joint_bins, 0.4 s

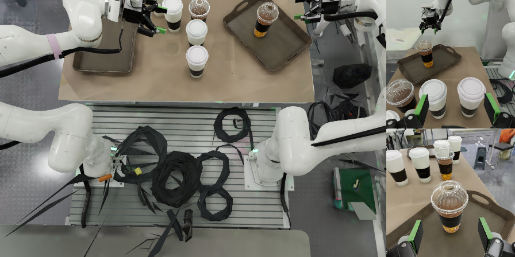R joints 90 -59 -98 -105 12 110 -96, 589 -472 194, 13 93 -34, 99 -15 -1, 83. L joints -99 -57 66 -141 -18 152 79, 431 68 297, -1 -94 -34, -100 1 0, 83. Camera -202 -28 1102, 26 -1 -97, 1 -100 1

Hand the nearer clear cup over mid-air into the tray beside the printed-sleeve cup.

done
